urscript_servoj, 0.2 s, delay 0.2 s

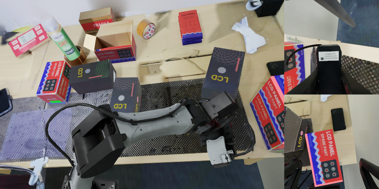R joints -14 78 98 -83 -5 -12, 279 -363 307, 45 -1 -89, -2 -100 1, 98. L joints -62 123 89 -31 24 105, 180 -160 57, -16 -54 -83, -19 84 -51, 32. Camera 11 -10 705, 47 20 -86, 9 -98 -18
servoj([-0.2435, 1.3640, 1.7032, -1.4503, -0.0958, -0.2063]) # right
rq_move(0) # right
servoj([-1.0772, 2.1403, 1.5575, -0.5374, 0.4105, 1.8290]) # left
rq_move(172) # left

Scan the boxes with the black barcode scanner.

servoj([-1.0522, 2.0369, 1.4822, -0.6576, 0.3607, 1.7150]) # left
rq_move(255) # left
